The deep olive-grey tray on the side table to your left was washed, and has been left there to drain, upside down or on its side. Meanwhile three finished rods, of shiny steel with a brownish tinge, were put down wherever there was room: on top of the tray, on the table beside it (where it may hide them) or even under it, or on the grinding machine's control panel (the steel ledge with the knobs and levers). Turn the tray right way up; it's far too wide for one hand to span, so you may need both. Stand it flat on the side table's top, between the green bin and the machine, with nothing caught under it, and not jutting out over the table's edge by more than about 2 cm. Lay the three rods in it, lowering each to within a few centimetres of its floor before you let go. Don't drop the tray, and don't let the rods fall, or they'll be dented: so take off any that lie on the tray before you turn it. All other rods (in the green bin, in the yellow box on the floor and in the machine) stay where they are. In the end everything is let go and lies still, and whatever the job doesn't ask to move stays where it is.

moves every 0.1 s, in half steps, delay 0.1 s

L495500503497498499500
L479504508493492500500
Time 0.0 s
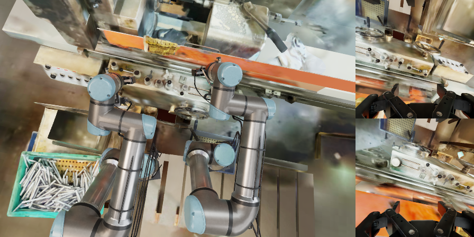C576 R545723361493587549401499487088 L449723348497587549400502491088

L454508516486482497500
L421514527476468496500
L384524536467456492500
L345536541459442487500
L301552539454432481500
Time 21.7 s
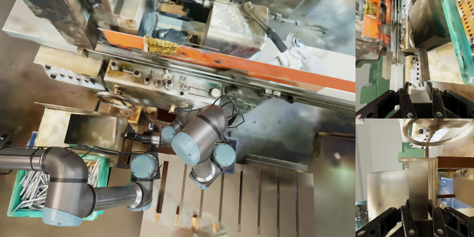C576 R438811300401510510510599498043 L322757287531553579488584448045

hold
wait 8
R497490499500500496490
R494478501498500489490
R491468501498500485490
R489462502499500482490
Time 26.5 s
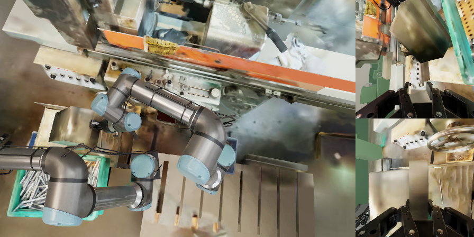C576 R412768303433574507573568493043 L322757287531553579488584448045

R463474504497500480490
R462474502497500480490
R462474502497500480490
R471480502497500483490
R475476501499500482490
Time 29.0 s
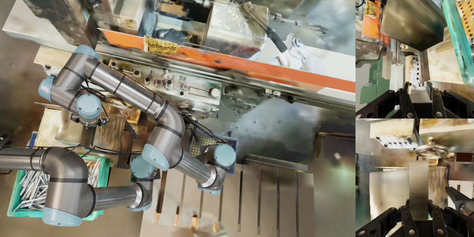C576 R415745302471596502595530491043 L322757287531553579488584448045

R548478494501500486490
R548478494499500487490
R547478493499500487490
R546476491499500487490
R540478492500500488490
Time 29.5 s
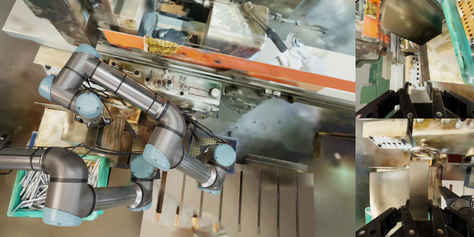C576 R421742301477597502597523490043 L322757287531553579488584448045

R540478492500500488490
R540476492500500488490
R535480493498500489490
R537478492498500489490
R537478492498500489490
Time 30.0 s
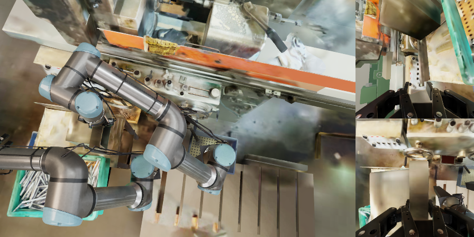C576 R427739299483599502598517490043 L322757287531553579488584448045

R534480494498500489490
R536480494498500489490
R540478497500500488490
R536482497499500491490
R538480498500500488490
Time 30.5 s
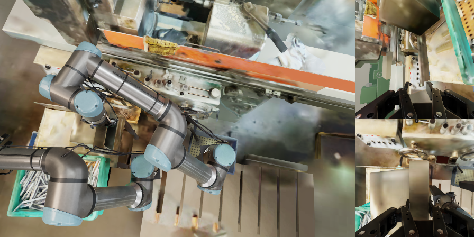C576 R432737299488599501599512490043 L322757287531553579488584448045

R541480498500500488490
R537482499498500489490
R540482501498500489490
R543482502499500487490
R536484501498500489490
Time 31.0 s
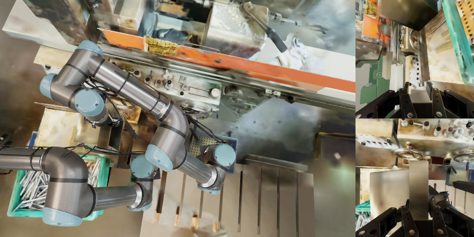C576 R437734298493600501599507490043 L322757287531553579488584448045

R540484504500506488490
R542484503500512488490
R538486505498512489490
R539486507499520491490
R542486507499528494490
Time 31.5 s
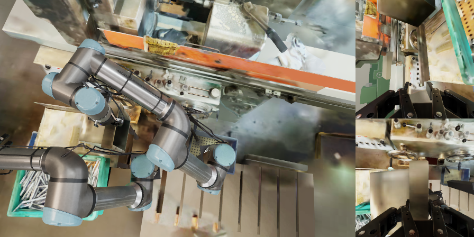C576 R443732299499600500599501486043 L322757287531553579488584448045

R537486508500528496490
R540486508499536498490
R540486511500544500490
R537488510500540500490
R538488512500544500490
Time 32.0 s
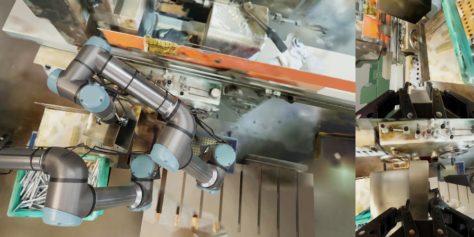C576 R448730300500600500595500469043 L322757287531553579488584448045

R539490514500548500490
R535490511500542500490
R537492515500546500490
R538492517500548500490
R535492516499542498490
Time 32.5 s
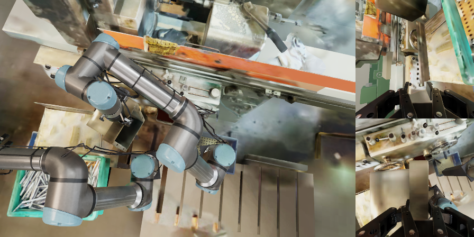C576 R454729302500600500585500448043 L322757287531553579488584448045

R536492518499546498490
R538492519499548498490
R534494517500544500490
R535494519500546500490
R536494520500550500490
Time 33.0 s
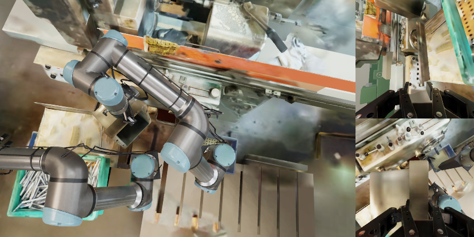C576 R459728305500600500571500429043 L322757287531553579488584448045

R532496518500542500490
R531496521500544500490
R532496522500544500490
R531496521499544498490
R530498522499542498490
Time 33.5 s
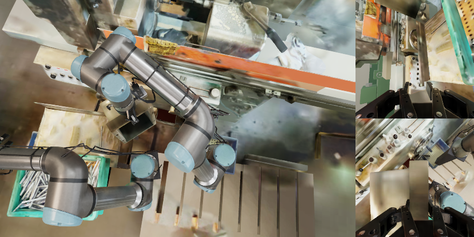C576 R463727308500600500552500415043 L322757287531553579488584448045

R529498520499540498490
R527498521500538500490
R525498518500534500490
R522498517500532500490
R521500515500530500490
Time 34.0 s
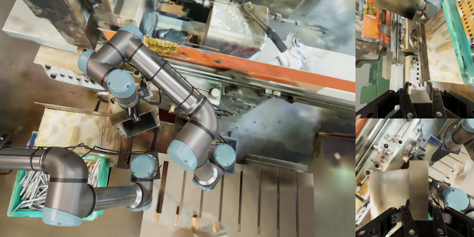C576 R467727311500600500534500406043 L322757287531553579488584448045

R518500515500526500490
R517500513499524498490
R514500512499522498490
R513500511499520498490
R513498511500518500490
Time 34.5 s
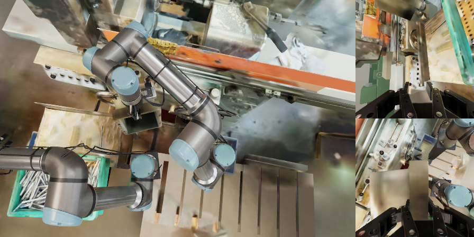C576 R469727313500600500522500402043 L322757287531553579488584448045

R512498509500516500490
R511498507500514500490
R510500508500514500490
R509500506499512498490
R509500506499512498490
